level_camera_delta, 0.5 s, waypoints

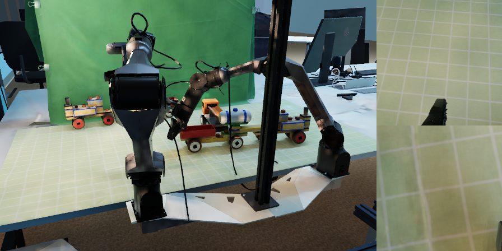R -63 435 1025, -48 87 -9, -20 0 98, 0. L -190 231 922, -32 69 65, 91 4 41, 72. Camera 499, 0 36 93, 100 0 0

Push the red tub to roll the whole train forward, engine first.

R540495512500501501500 L500500500500500500501
